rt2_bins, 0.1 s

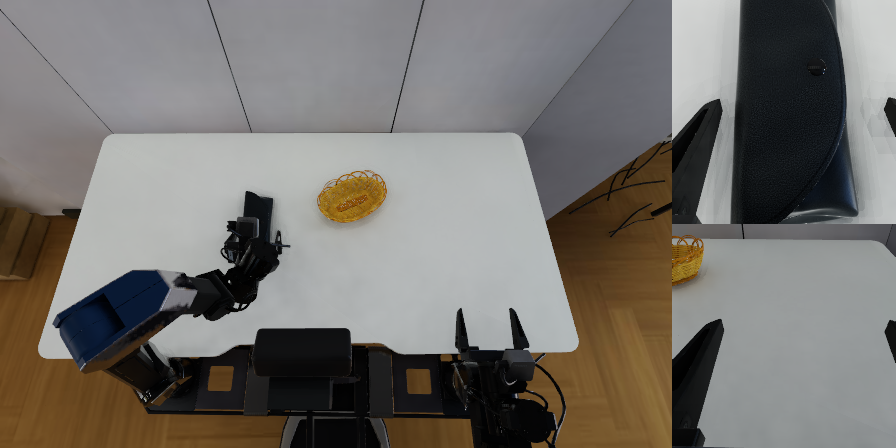R 120 -328 122, 100 0 -1, 0 -100 1, 97. L 315 154 32, 84 5 -54, 2 -100 -6, 97. Camera 17 -30 790, 40 -1 -92, 1 -100 1

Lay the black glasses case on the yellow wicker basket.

0 128 128 128 128 128 128 0 128 128 126 127 127 128 26
